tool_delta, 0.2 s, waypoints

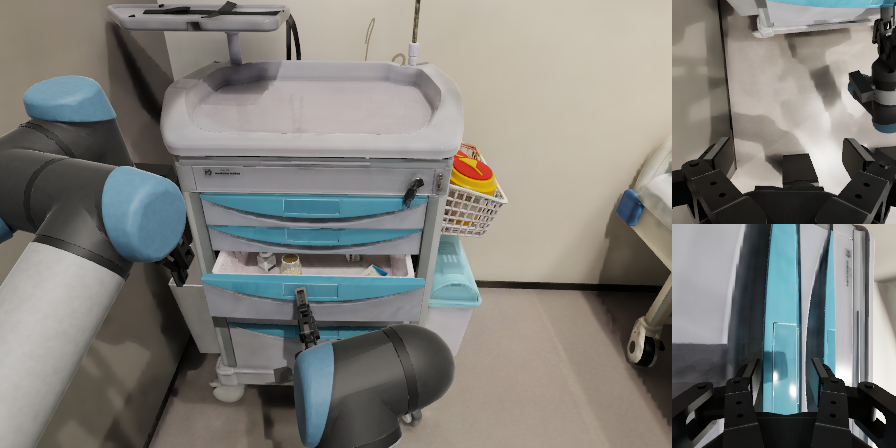R -71 635 647, -22 -54 81, -2 -83 -56, 40. L -279 427 480, 2 99 14, 99 0 -12, 85. Camera 1270, 0 56 83, 100 0 0

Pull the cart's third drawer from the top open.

R505512486499500500501 L500500500500500500500
